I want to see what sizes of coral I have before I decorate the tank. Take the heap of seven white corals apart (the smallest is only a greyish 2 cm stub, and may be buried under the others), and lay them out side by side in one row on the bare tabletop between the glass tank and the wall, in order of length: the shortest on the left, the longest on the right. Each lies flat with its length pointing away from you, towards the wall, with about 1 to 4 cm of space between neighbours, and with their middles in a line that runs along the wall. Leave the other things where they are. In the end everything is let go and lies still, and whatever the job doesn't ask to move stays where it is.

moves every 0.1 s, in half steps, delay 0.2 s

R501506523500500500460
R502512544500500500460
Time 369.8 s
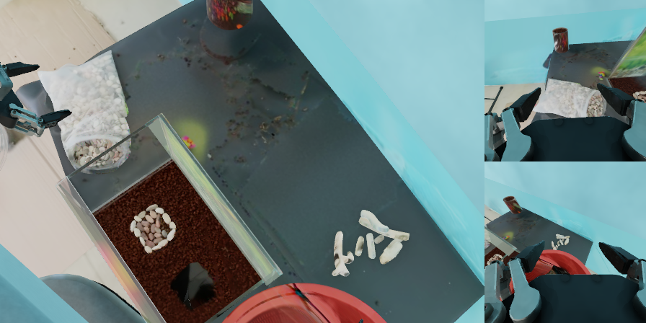C571 R550705264533558574592500460101e453666155 L422742366565558549561500420100e318648275

R500514564501498501460e556518494
R501516571501498501471e567518491
R498516561500498500483
R498520561493500504492
R500524567483500507500e672480468
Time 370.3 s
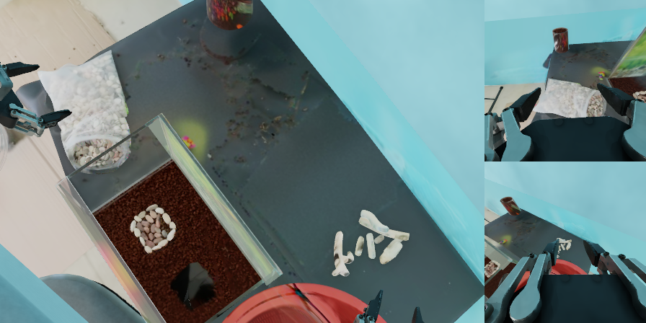C571 R551708277533558574592499460044e468668154 L422742366565558549561500420100e318648275

R500512561487498506500e710438445
R493536552474494510500e764398470
R492550555468494512500
R498534540476494506500e691428547
R502538533476496506500e653440570
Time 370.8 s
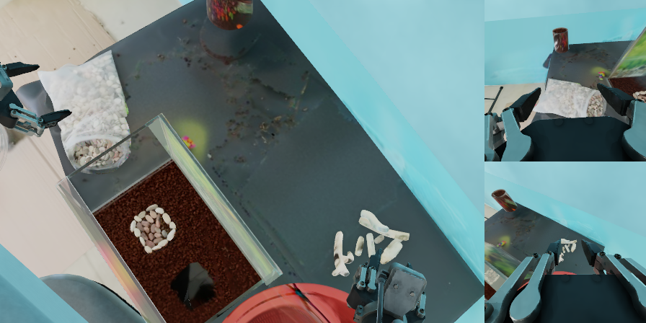C571 R551715292527573563591502459043e508659154 L422742366565558549561500420100e318648275

R500552540471498512500
R511534533478496506500
R511536530478496506500e587468586
R504556529471496510500
R511544522477496504500e574460590
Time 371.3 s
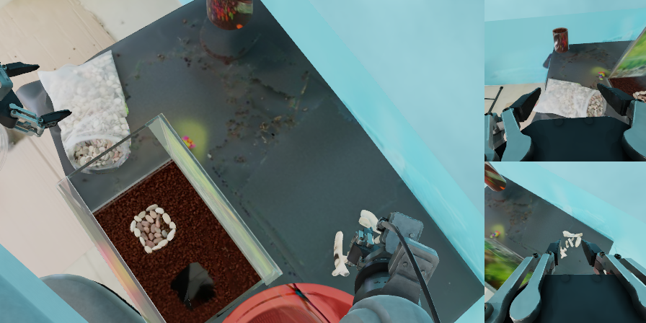C571 R550726300518586547592502461043e544647174 L422742366565558549561500420100e318648275

R516552515473496505500e569452599
R513562515470498508500
R518544514477498504500
R518542508479498503500e537454587
R511550504477498507500
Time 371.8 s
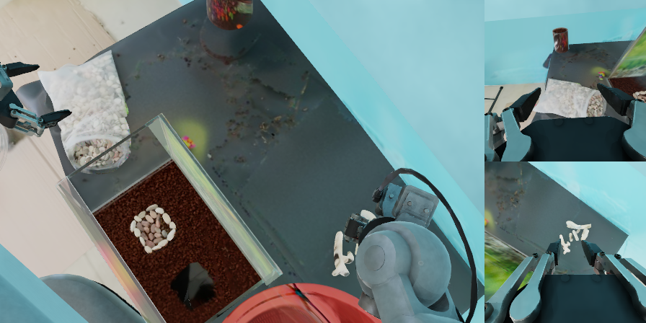C571 R550739304510596527593501464043e560638197 L422742366565558549561500420100e318648275

R512548505478496506500
R517526501487498501500e515464562
R513522499490500501500
R506524500487500503500
R504526502487498503500e506474561
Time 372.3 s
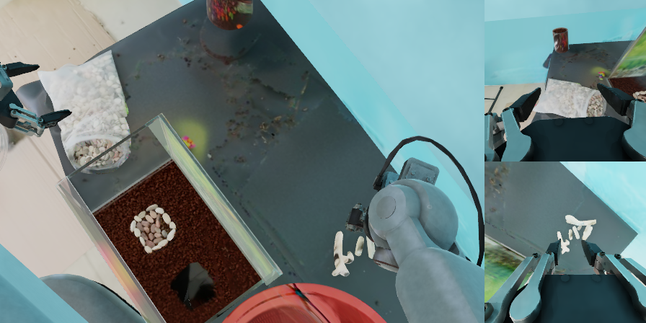C571 R551748305505599512594500465043e566630216 L422742366565558549561500420100e318648275

R510520502490498501500
R510516499493500501500
R504514499494500502500
R506512500493500501500e500478540
R506512500493500501500e499476544
